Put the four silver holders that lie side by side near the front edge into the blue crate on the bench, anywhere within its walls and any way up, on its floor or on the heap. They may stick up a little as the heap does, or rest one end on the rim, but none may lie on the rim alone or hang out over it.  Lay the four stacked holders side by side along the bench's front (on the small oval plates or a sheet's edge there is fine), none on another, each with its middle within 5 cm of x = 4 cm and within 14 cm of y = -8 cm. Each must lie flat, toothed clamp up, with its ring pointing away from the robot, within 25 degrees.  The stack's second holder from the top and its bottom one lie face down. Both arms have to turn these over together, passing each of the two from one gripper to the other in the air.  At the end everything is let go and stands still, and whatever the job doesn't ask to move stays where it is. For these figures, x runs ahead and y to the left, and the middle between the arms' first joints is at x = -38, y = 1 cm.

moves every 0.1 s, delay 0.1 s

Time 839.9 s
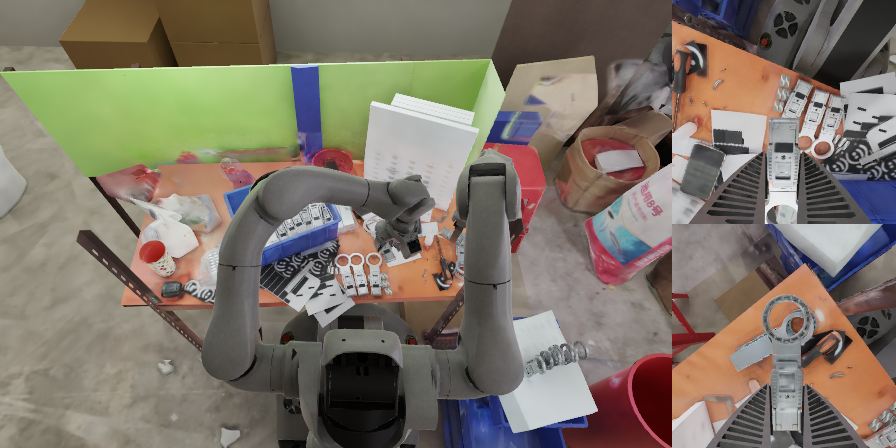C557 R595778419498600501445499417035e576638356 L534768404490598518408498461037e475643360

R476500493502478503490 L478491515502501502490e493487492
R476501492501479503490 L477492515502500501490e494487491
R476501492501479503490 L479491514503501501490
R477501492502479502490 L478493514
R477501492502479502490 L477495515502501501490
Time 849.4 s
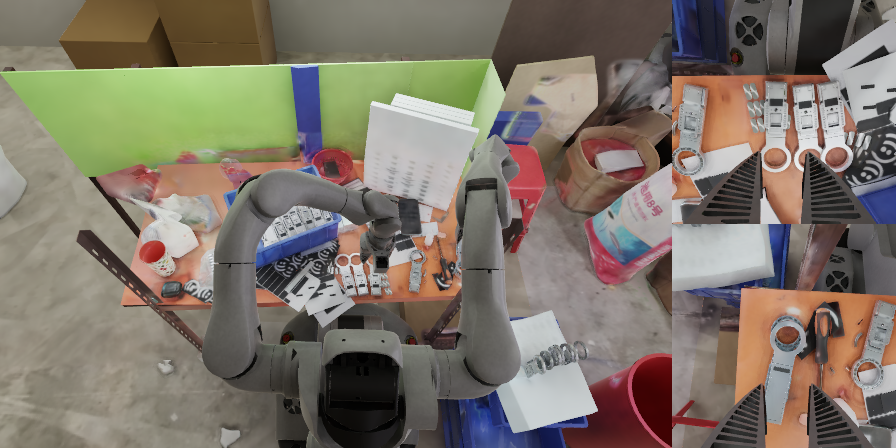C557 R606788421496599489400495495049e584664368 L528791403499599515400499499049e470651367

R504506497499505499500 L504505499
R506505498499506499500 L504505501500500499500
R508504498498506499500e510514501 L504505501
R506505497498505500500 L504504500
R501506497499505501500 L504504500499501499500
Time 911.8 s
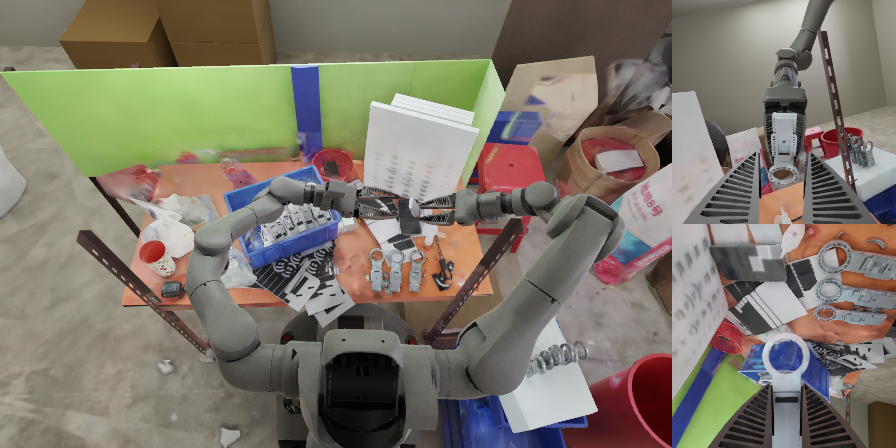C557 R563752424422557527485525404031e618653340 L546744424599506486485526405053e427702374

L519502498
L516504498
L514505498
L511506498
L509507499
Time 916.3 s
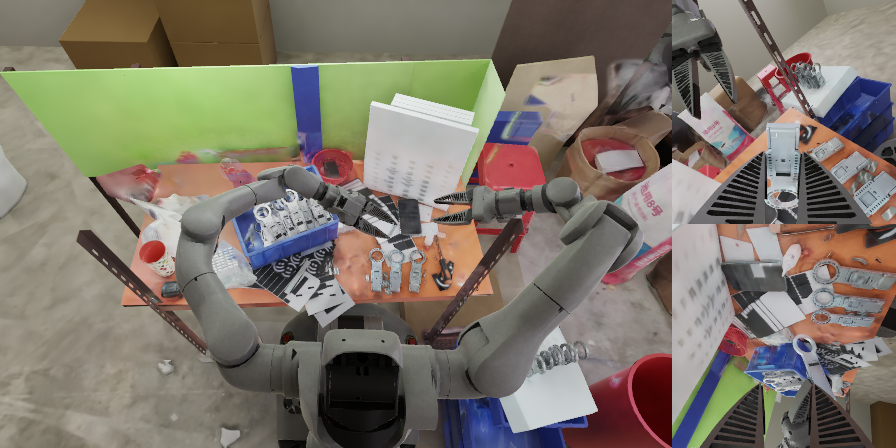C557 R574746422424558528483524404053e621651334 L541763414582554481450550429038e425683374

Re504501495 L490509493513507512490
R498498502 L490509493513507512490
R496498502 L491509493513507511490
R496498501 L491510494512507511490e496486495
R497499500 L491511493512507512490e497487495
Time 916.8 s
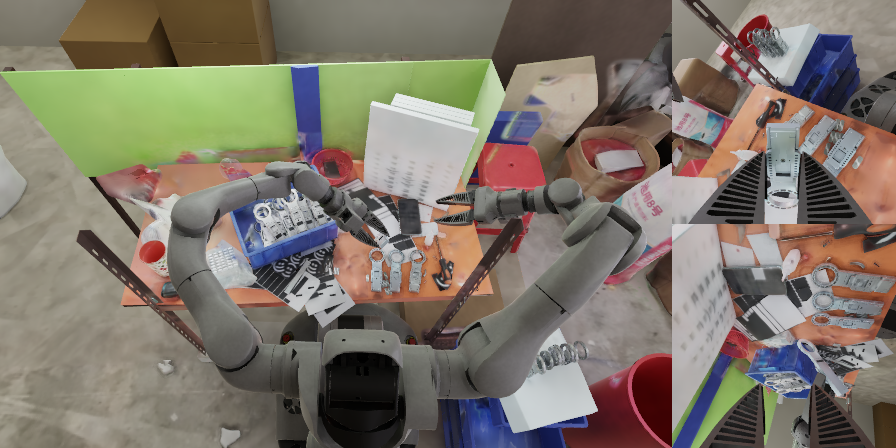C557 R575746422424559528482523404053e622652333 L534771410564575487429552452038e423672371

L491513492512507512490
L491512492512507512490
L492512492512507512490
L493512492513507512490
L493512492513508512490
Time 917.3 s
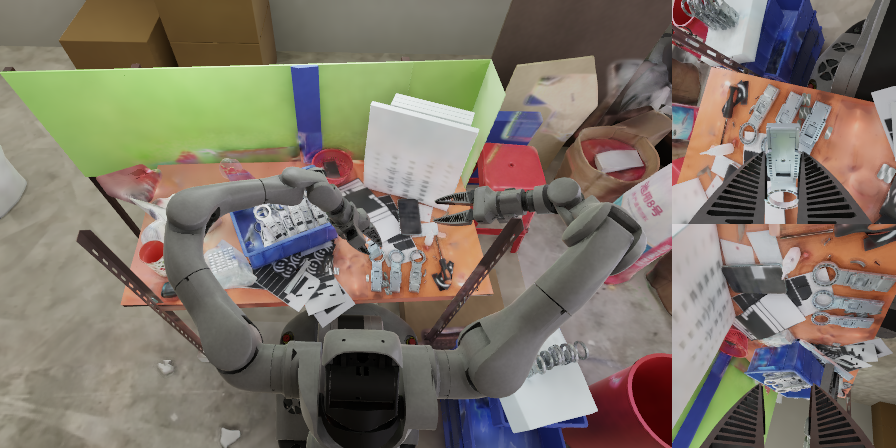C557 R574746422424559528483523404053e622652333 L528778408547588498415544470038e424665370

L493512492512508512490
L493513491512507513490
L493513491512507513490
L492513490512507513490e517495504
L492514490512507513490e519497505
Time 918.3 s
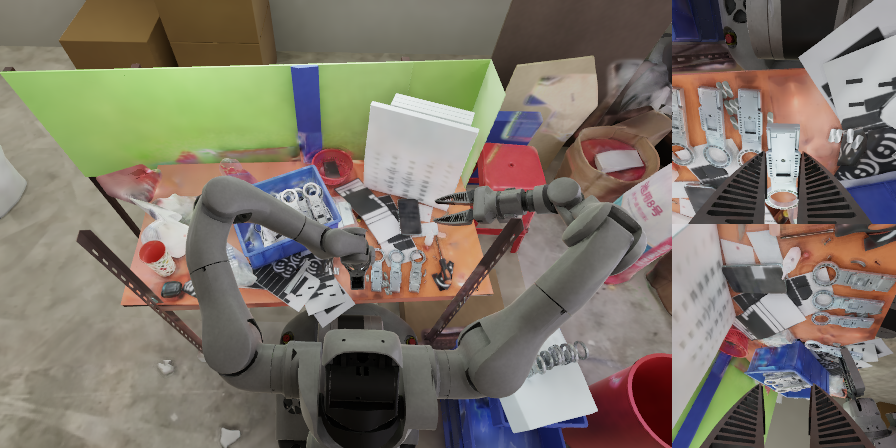C557 R574746422424559528483523404053e622652333 L517793402509593536400507505038e445659373

L498524492505504505490
L499520493503502503490
L501516495
L501515497
L501513499e509505501
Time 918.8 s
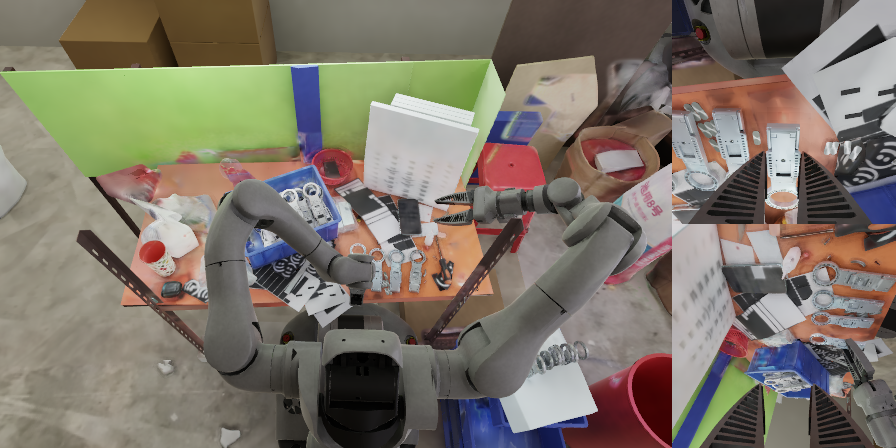C557 R574746422424559528483523404053e622652333 L515803399504590544400499509038e457664375

L502511499e508503500
L501508499
L500507498
L501506499
L501504500
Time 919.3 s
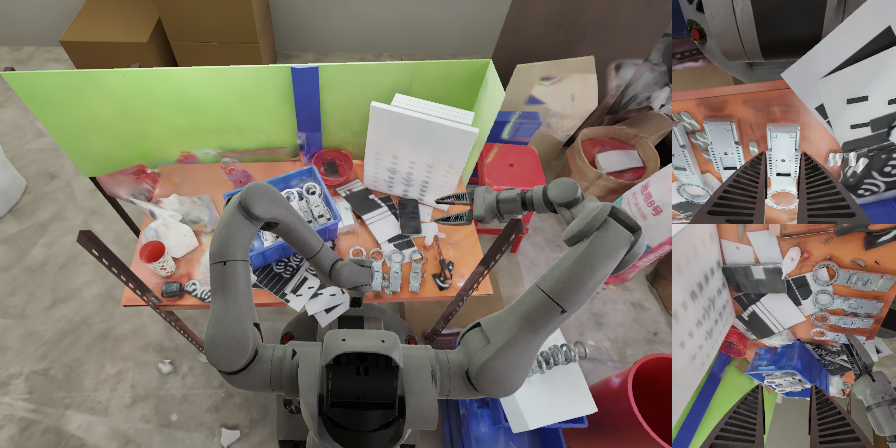C557 R574746422424559528483523404053e622652333 L515807399503590544400499509038e460667375

L501504500
L501505499
L502505499
L502503500500501500514
L502501500500501500514
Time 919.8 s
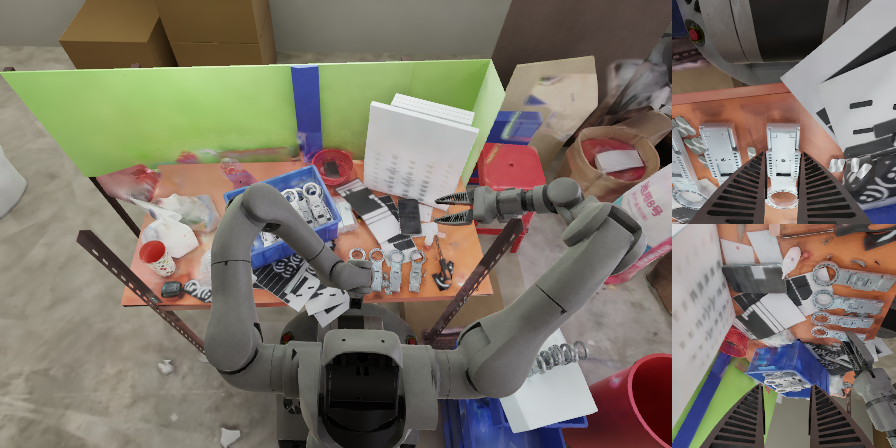C557 R574746422424559528483523404053e622652333 L515809399503590544400499509038e461668376

L501501499499500500513
hold
L501501498
L500501498
hold
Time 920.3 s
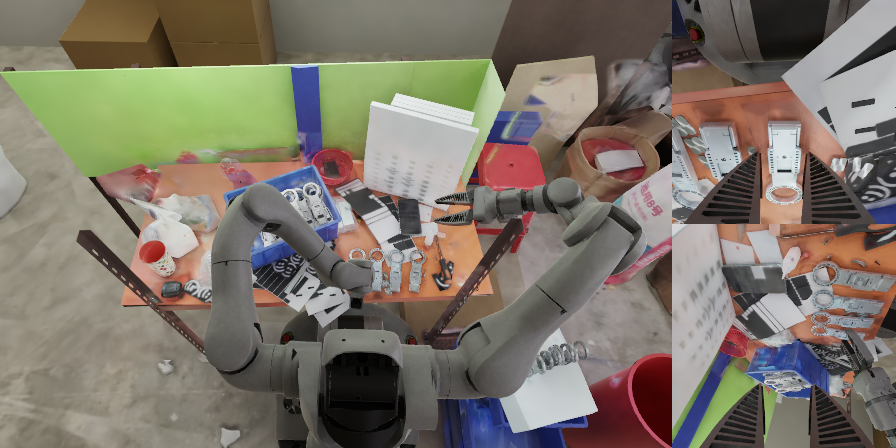C557 R574746422424559528483523404053e622652333 L516809399504590544400499510050e461667375

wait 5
L500487500
L500475500
L499459501
L498448501
L497446503
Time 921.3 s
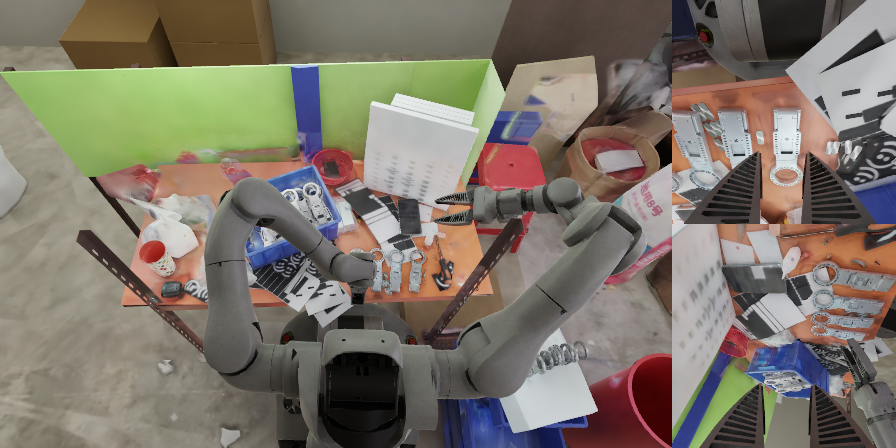C557 R574746422424559528483523404053e622652333 L516795398504590542400500509050e456659373

L497448503
L497470502
L497490502e499489494
L497499500e503494497
hold
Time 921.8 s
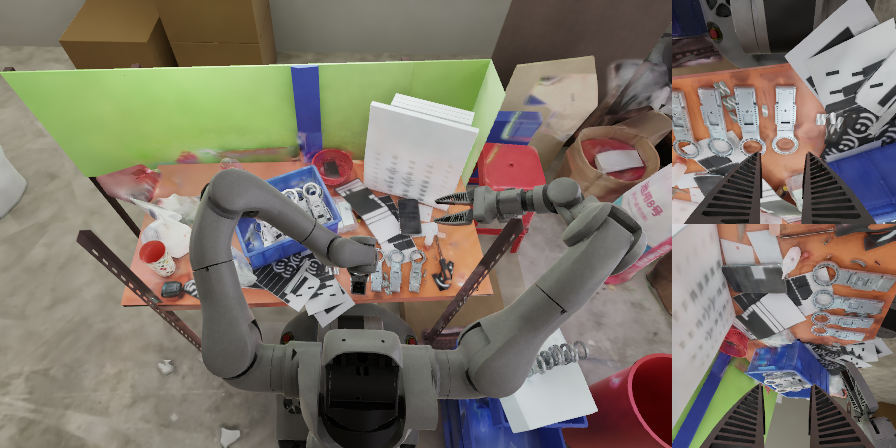C557 R574746422424559528483523404053e622652333 L516782399504590543400500509050e451648368

hold
hold
hold
hold
hold
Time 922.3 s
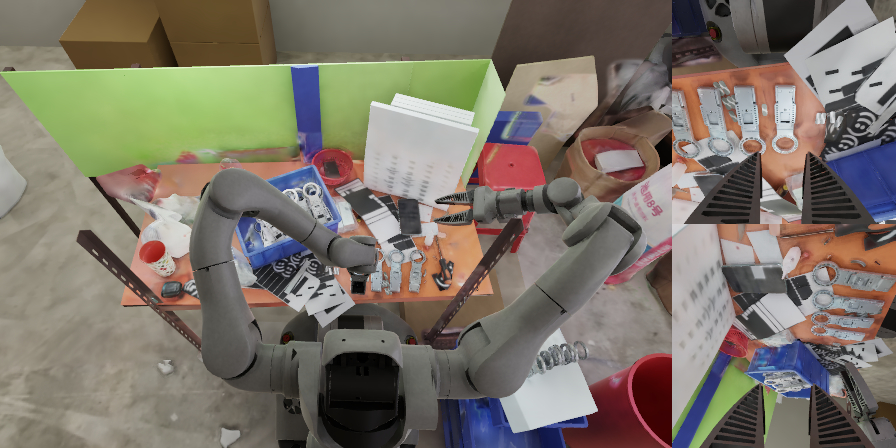C557 R574746422424559528483523404053e622652333 L516782399503590543400499509050e451648368

hold
hold
hold
hold
hold
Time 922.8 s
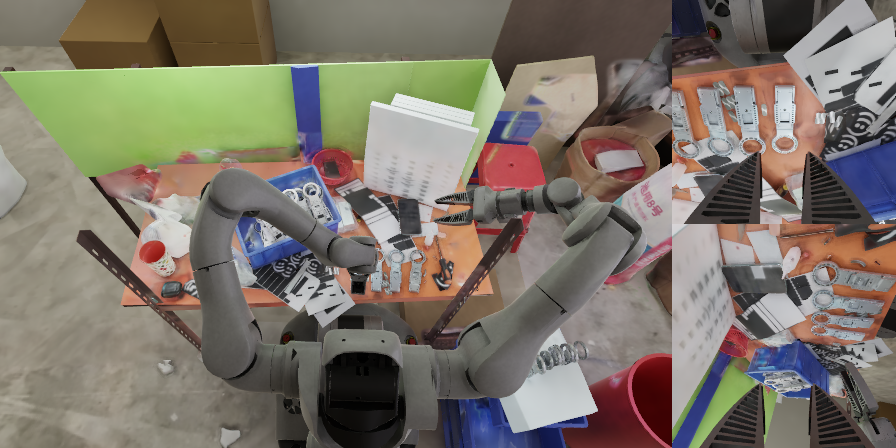C557 R574746422424559528483523404053e622652333 L516782399503590543400499509050e451648368

hold
hold
hold
hold
hold
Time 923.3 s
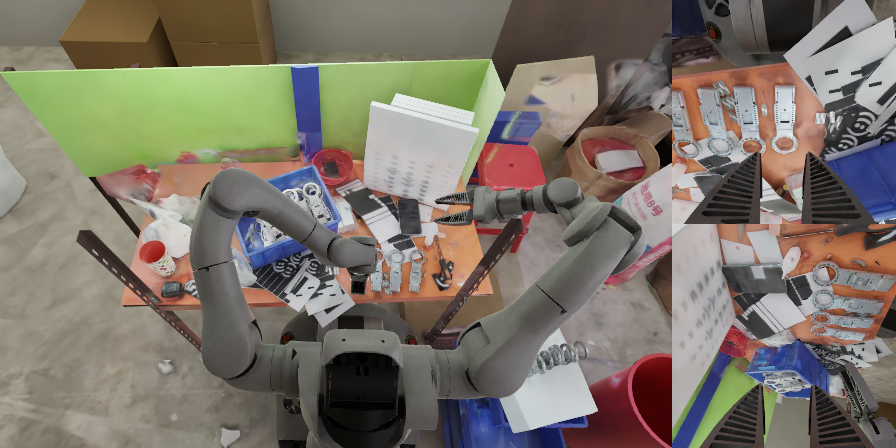C557 R574746422424559528483523404053e622652333 L516782399503590543400499509050e451648368

done
